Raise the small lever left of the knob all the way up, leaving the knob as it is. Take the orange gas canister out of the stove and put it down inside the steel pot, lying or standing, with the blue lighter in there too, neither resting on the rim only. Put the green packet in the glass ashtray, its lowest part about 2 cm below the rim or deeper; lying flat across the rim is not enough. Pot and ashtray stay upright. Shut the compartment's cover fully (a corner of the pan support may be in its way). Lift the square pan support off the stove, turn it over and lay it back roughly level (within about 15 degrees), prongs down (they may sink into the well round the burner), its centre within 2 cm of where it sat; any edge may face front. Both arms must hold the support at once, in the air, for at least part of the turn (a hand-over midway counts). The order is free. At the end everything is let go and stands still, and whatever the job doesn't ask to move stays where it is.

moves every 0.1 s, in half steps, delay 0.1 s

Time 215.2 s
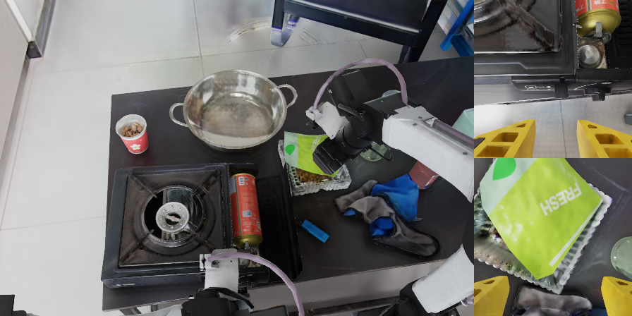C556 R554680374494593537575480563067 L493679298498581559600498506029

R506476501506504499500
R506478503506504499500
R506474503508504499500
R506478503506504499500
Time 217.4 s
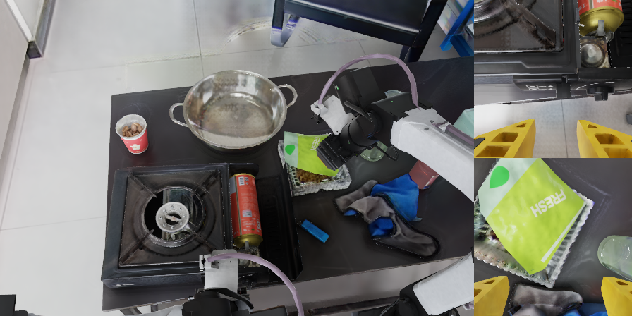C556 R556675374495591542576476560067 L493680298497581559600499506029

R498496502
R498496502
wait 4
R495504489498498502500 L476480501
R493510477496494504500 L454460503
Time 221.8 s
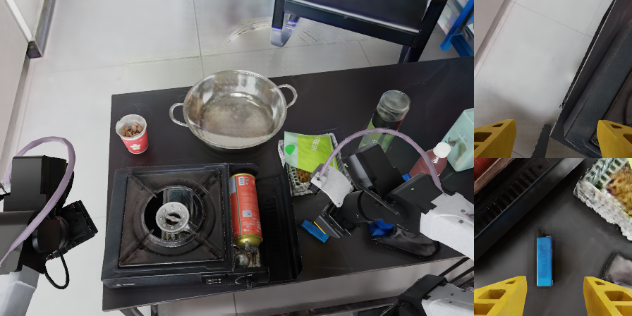C556 R546686339465588532563496578040 L423654316470588537581503558058

R500528480490496499500 L504472516512504497500
R500528482492496499500 L504474516512504497500
R500528482492498499500 L504472514512502497500
R500528482492498499500 L504474514512502497500
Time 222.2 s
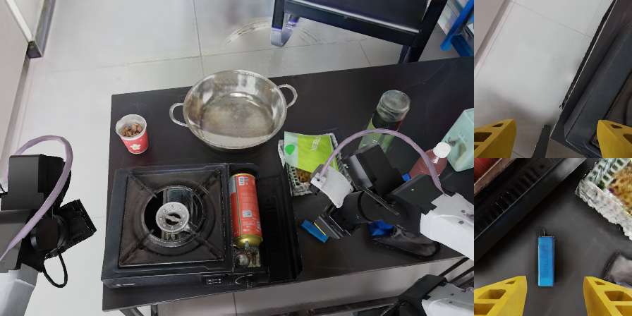C556 R546687339465588532562497578040 L423654317470587538581502558059

R500524486492498499500 L503478510510502497500
R499514492 L502488504506502497500
R500510496 L502492502
R500506498 L502494500
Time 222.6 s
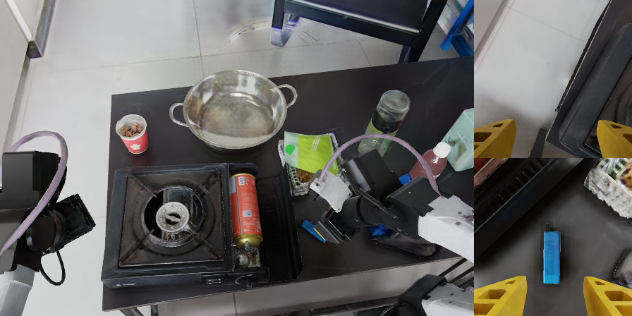C556 R545689337464589529562499579040 L423651318472587541582500557059

R502504498 L500496500
hold
hold
hold
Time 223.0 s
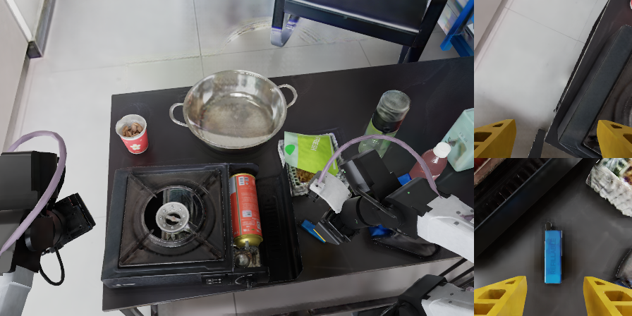C556 R546689337464589528562500579040 L423651318472586542582499557059

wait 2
R494524503
R489548505
R488568501
R492572499
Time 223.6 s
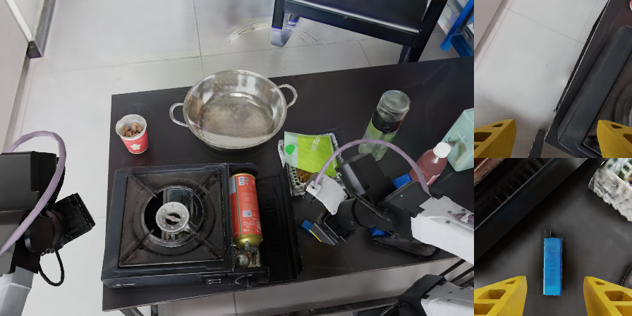C556 R544694338463588529561499579040 L423651318472586542582499557059

R496556500
R500544500
R502534502
R504534500
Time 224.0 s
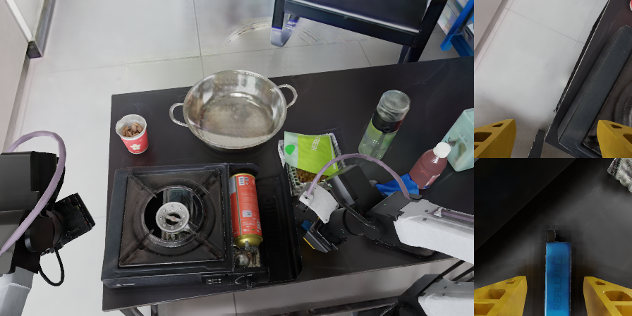C556 R542704338463589528561501579040 L423651318472586542582499557059

R506524499
R506512499
R502502504
R502500504
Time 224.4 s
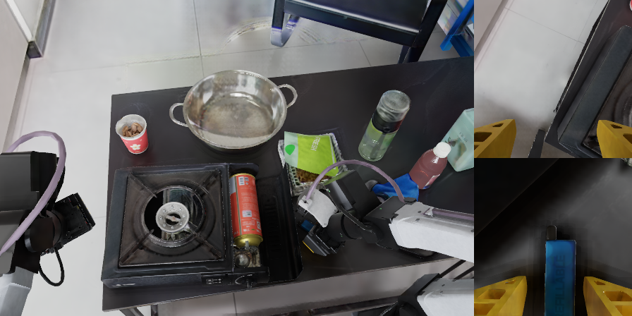C556 R542707337463589527561501579040 L423651318472586542582499557059

R502500504502500498495
R503500506504500498495
R503500506504500498492
R502500504502500498492
R502502502500500498492
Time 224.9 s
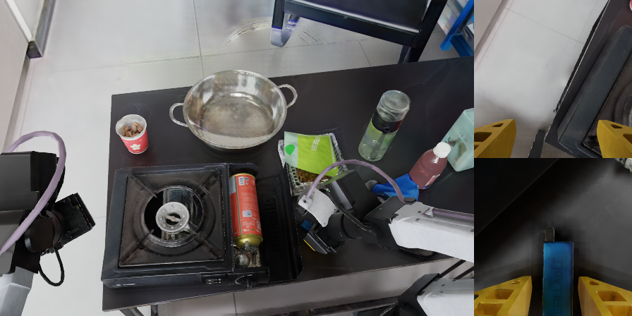C556 R543707338464589528561500579031 L423651318472586542582499557059

R502500500500500500492
R500500500500500500492
R500500500500498500492
R500500500500498500492
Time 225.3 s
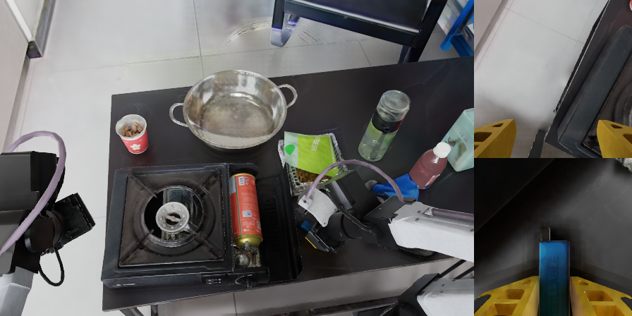C556 R543707338464589528562500579020 L423651318472586542582499557059

R500500500500500500495
R500500500500500500495
R509468493500500500506
R520436484
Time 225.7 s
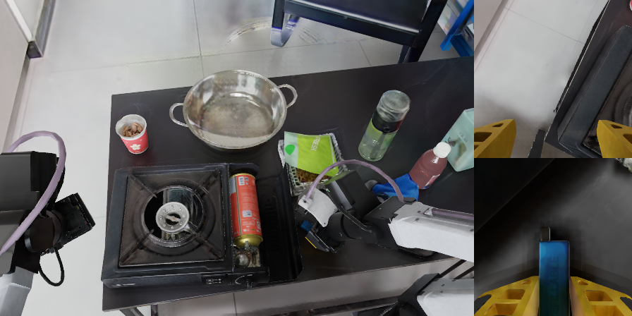C556 R543707337465589528561500579020 L423651318472586542582499557059

R511402495
R488376521513500511500
R478366535516500512500
R481372528511500509500
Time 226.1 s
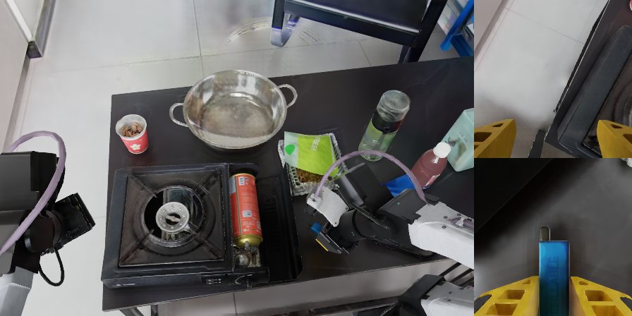C556 R546694333467591524561501579020 L423651318472586542582499557059

R484408522509500509500
R486442520509500509500
R493468511507500505500
R495474509505500505500
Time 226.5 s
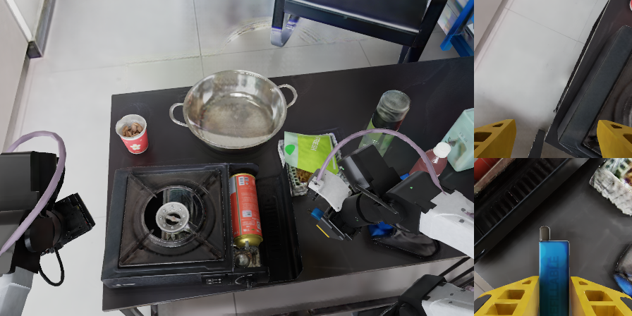C556 R545686335466591526561500579020 L423651318472586542582499557059

R493472511507500505500
R493472511507500505500
R493476509505500505500
R497484506
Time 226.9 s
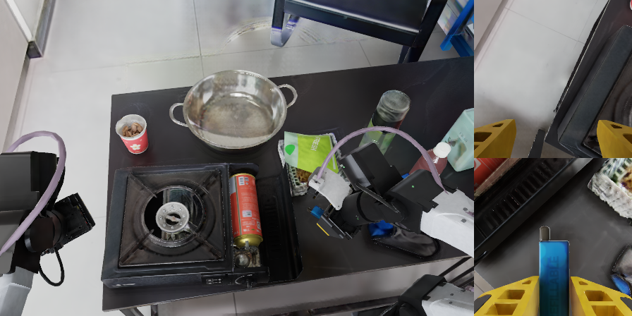C556 R545683336465590528561499579020 L423651318472586542582499557059

R498494502
hold
hold
hold
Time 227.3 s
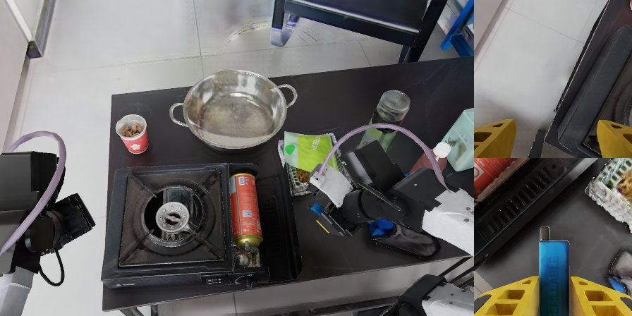C556 R544683336464589528561500579020 L423651318472586542582499557059

R483490524501510506500
R465484548501520510500
R453480566501530512500
R452484568497534512500
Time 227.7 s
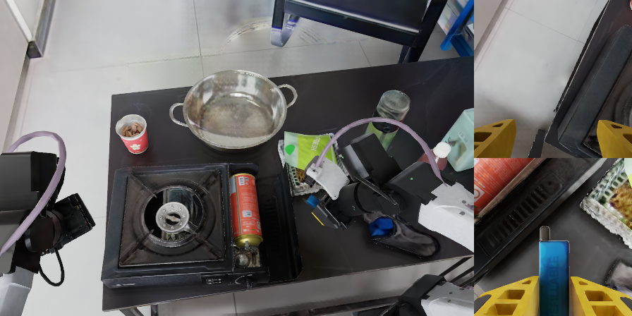C556 R541680341462587531564501577020 L423651318472586542582499557059

R453486568497538512500
R452486570497538512500
R454490570497540510500
R454492572499540510500
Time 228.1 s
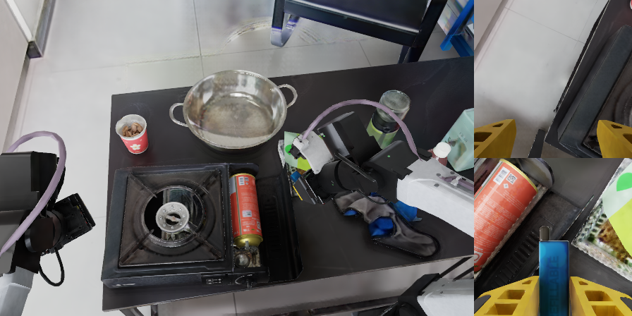C556 R532676353461584536575506566020 L423651318472586542582499557059

R454494572499540510500
R454494572499540512500
R452498574499540512500
R452500574499540512500
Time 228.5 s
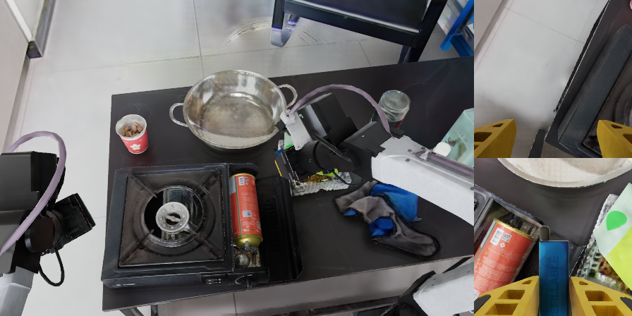C556 R523673366462581544585513551020 L423651318472586542582499557059

R452504572499540510500
R454504572499540512500
R452506572499540512500
R454508574499542512500
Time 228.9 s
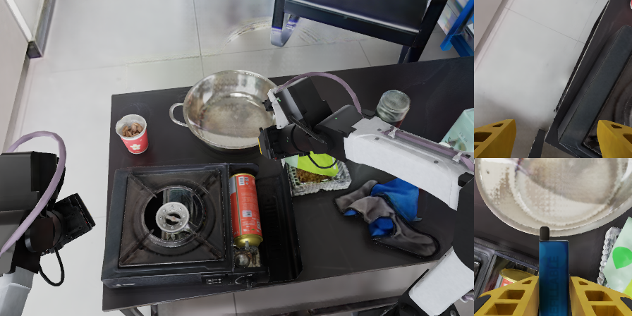C556 R515672378464579550591519536020 L423651318472586542582499557059

R452512574501540512500
R452514572501540512500
R452518572501540512500
R452520572501540512500
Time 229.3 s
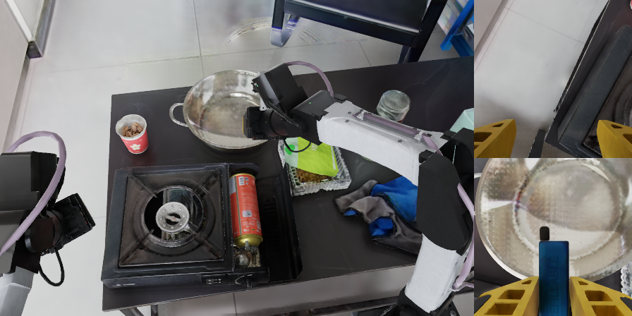C556 R506672391468576556595525520020 L423651318472586542582499557059

R452524572501542512500
R454526572501542512500
R456530570499540510500
R457536565499540510500
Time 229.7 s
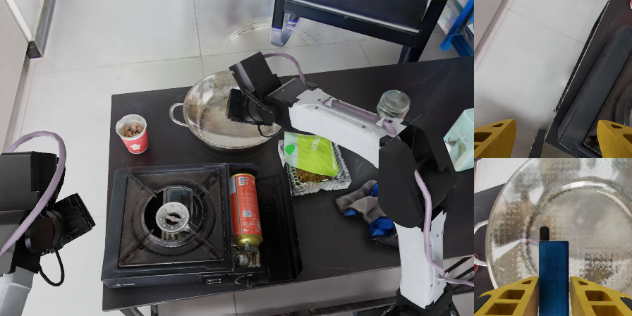C556 R497672403472573562594532504020 L423651318472586542582499557059

R459546563499538508500
R459556559499534506500
R464570555498528504500
R467582548500524502500
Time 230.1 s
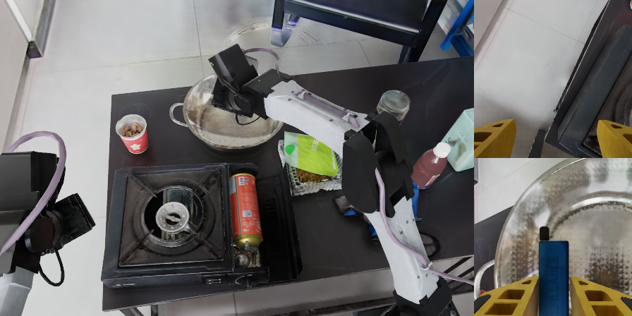C556 R491676413476571566592538492020 L423651318472586542582499557059

R472592539500518500500
R476598535500512496500
R477600531500510496500
R477596531500508496500
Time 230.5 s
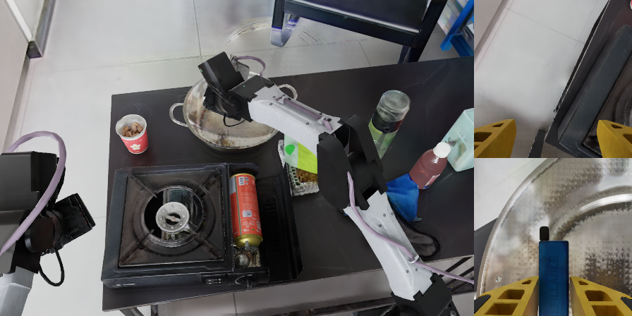C556 R486687421479572567591539487020 L423651318472586542582499557059

R486588520502508498500
R495584511502508496500
R502564502500506496500
R509560495497506492500
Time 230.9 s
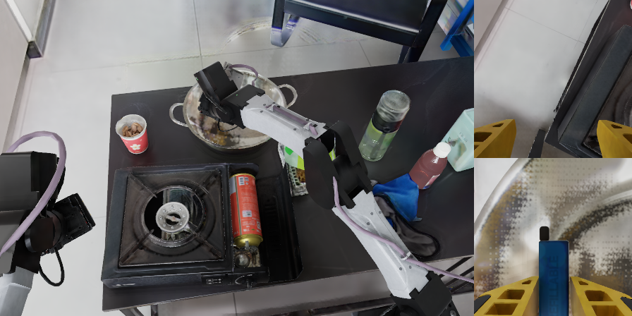C556 R483695425478570568590541487020 L423651318472586542582499557059

R511560493495506491520
R511562491493506491520
R511560491495506491511
R511560491495506491500
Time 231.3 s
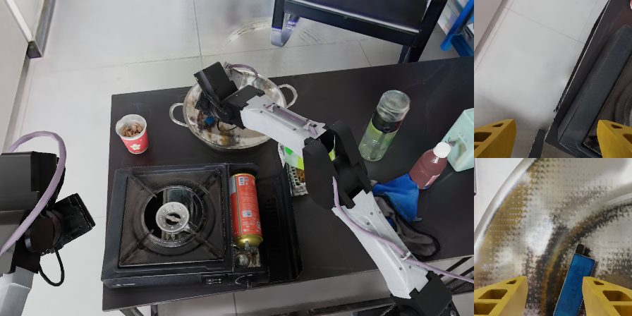C556 R482695425477569569590542488039 L423651318472586542582499557059

R511554491495506491500
R507538491495504495500
R505494489
R505454489
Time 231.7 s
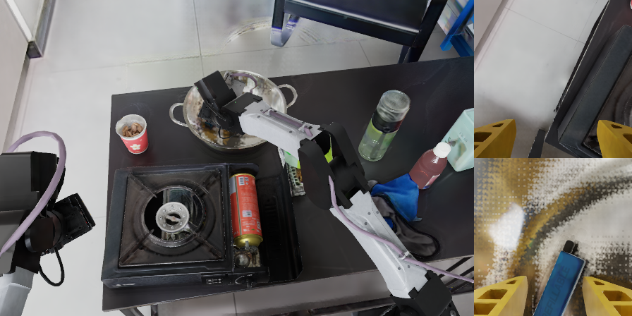C556 R485703424483572567591537484039 L423651318472586542582499557059

R520414480496494500507
R537378470492488501507
R546346466490482503510
R527354487499484510507
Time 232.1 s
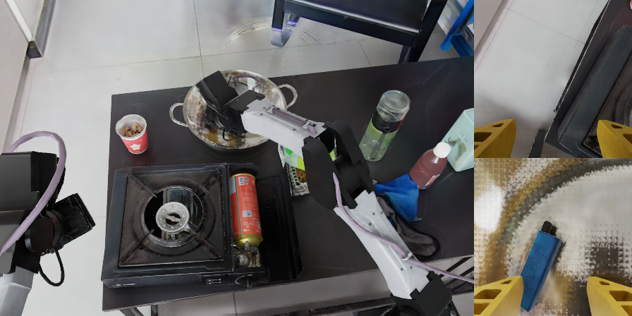C556 R489701418486579560594531483047 L423651318472586542582499557059

R535348490501482512500
R548360478495478507508
R556356465489474505508
R536372480497478510500
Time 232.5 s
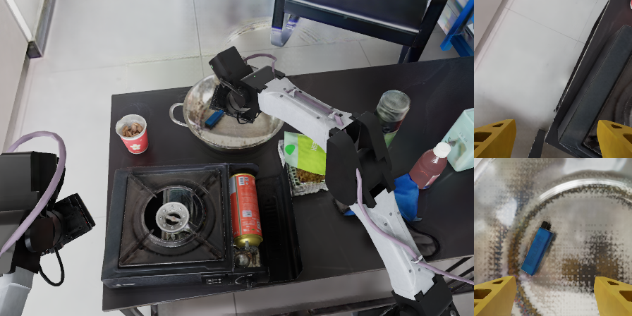C556 R496686414483583553595529486058 L423651318472586542582499557059

R508388497508484515500
R492408501512488515500
R490422501509490511500
R492424501509492511500
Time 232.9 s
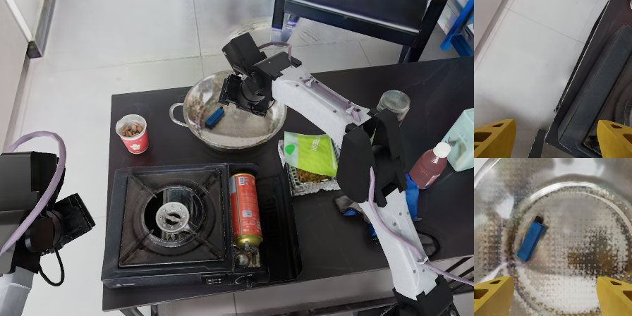C556 R500681412480585549595529489060 L423651318472586542582499557059

R492424503511492511500
R494438503509494509500
R496450502507496507500
R500468502505498505500
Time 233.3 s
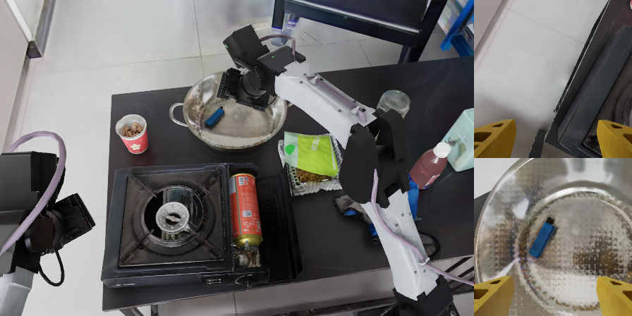C556 R498672413474582552594534494060 L423651318472586542582499557059

R504492500
R506506501
R506514501
R504514502
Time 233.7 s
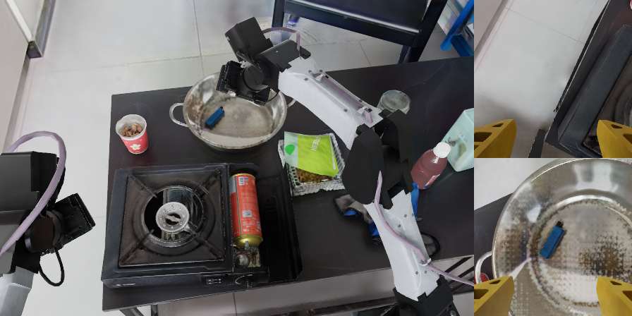C556 R498669413473581553593535495060 L423651318472586542582499557059

R504514500
R502514498
R502514498
R502514498
R502512498
R500508500
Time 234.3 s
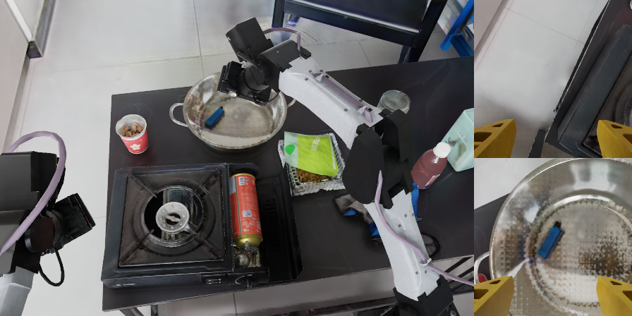C556 R499670413473581552594535494060 L423651318472586542582499557059

R500504500
hold
hold
R505506473494496501500
R510510447488492503500
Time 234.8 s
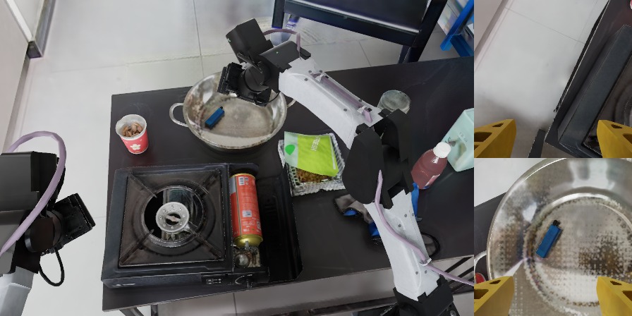C556 R499672412474582551594534494060 L423651318472586542582499557059

R513504424485488506500
R509484418487486510500
R504476417487484512500
R502482415485482512500
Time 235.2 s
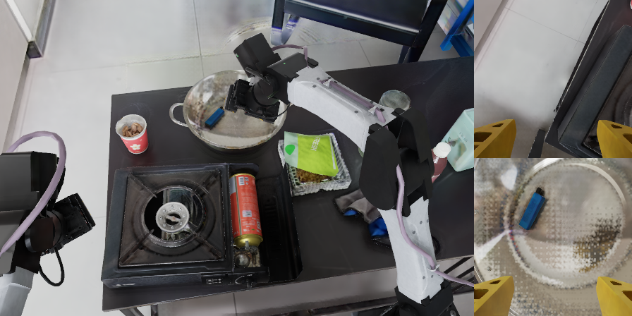C556 R504675399472587541594534494060 L423651318472586542582499557059

R502492415485482510505
R500498413483480510505
R500498411483480510500
R498496410483478512500
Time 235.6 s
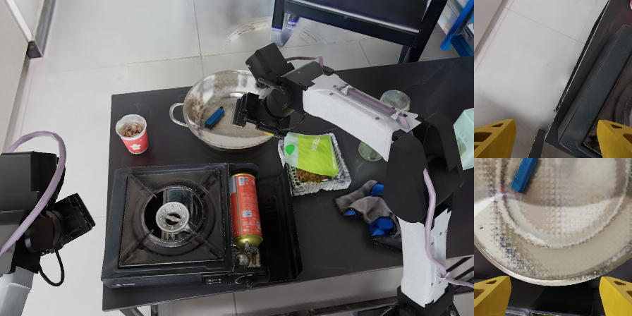C556 R507676388467589532593536496064 L423651318472586542582499557059

R497494408483478512500
R495494406483478512500
R497496406483478510505
R499500403483478510505
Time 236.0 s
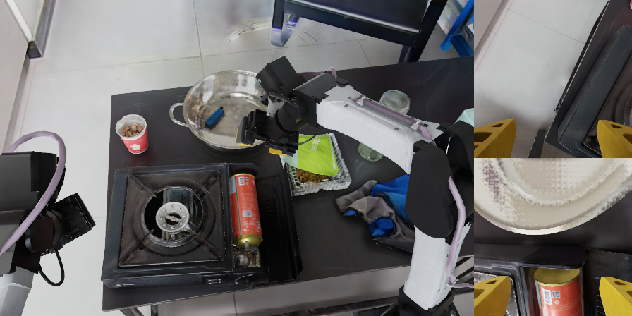C556 R510677373461590519592540500066 L423651318472586542582499557059

R501502403481478510500
R503502403479478508500
R501504403479478508500
R501506403481480510500
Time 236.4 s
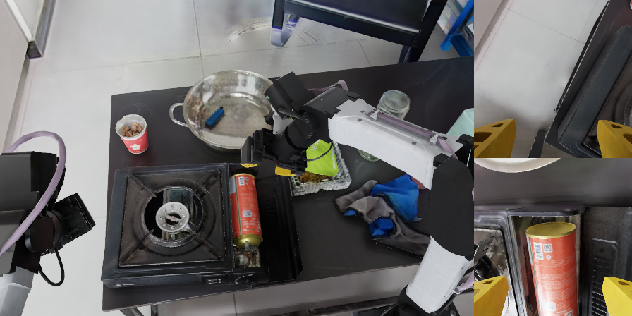C556 R512678361457590509591542503069 L423651318472586542582499557059

R496502428487484508500
R486514445489486507500
R479524456491488505500
R481534456491488505500
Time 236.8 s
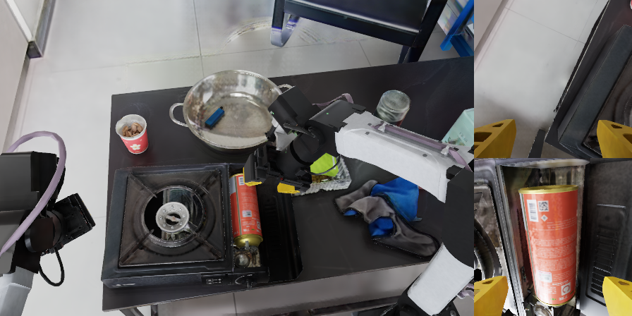C556 R512680351455589500589545506069 L423651318472586542582499557059

R478532468493492505500
R479528478494494503500
R480524484494496501500
R482526484494498501500
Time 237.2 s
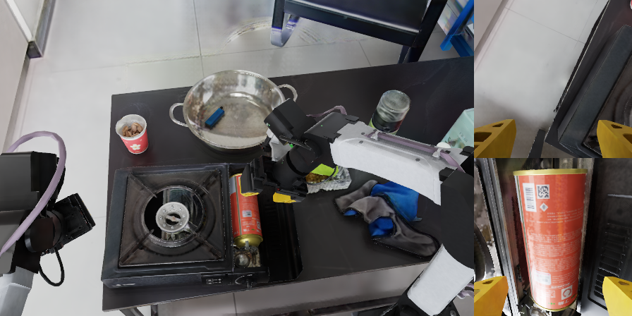C556 R510683348453588499588547509069 L423651318472586542582499557059

R484532486492498499500
R486536484492498497500
R486536484492498497500
R486534484492498497500
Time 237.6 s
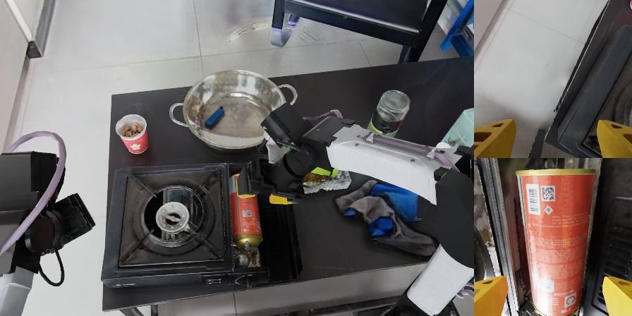C556 R509685348452588499587548509069 L423651318472586542582499557059

R490528485492498497500
R492524487492500497500
R492522487492500497500
R492520487494498497500
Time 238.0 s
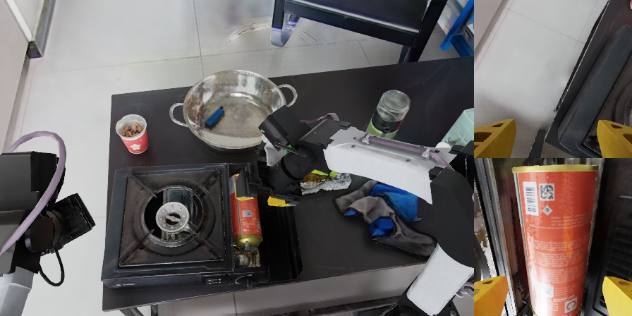C556 R508687348452588498587548509069 L423651318472586542582499557059

R492520487494498497500
R495520489494498497500
R495516491494500499500
R497510494
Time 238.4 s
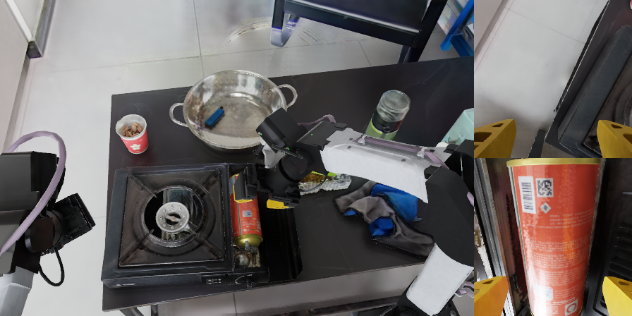C556 R507689347453588497588547508069 L423651318472586542582499557059

R498502496
hold
hold
hold
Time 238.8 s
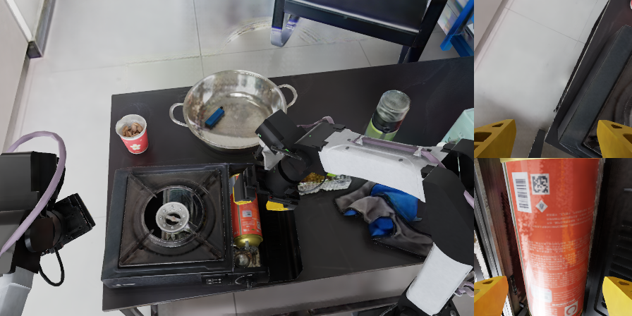C556 R507689346453588496588547507069 L423651318472586542582499557059

R494512503500498500500
R489522505500496500500
R486530504
R486528500
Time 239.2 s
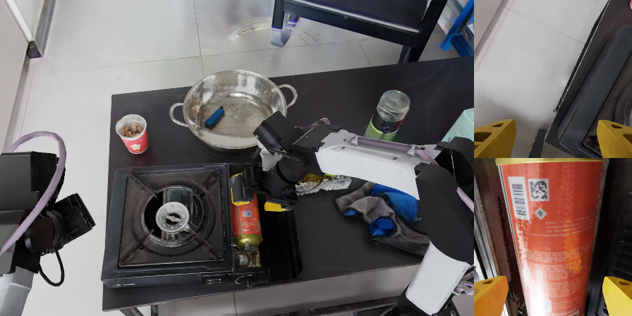C556 R506692347453588495588547508069 L423651318472586542582499557059

R488522499
R490520497
R492520499
R492522499
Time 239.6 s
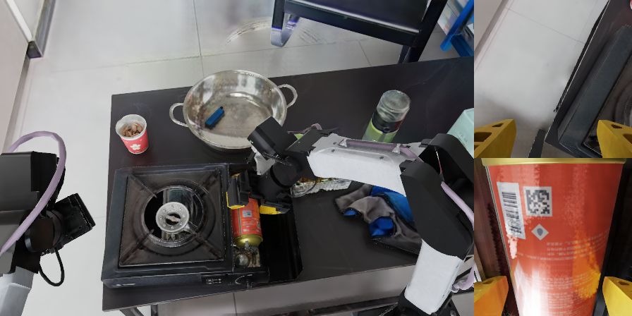C556 R504696347453588495587548509069 L423651318472586542582499557059

R494516499499500508500
R494516499498498518500
R493510495498498514500
R495508493499498506500
